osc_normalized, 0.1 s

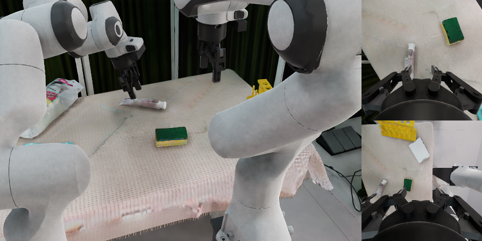R 323 -252 304, -2 0 -100, -100 -1 2, 85. L 638 -98 94, -16 -26 -95, -87 49 1, 58. Camera -592 142 836, 78 -26 -57, -32 -95 1

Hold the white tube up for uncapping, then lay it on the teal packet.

[0.000, 0.000, 0.000, 0.000, 0.000, 0.000, -1.00, 0.022, -0.033, -0.007, -0.008, 0.001, -0.005, -0.36]
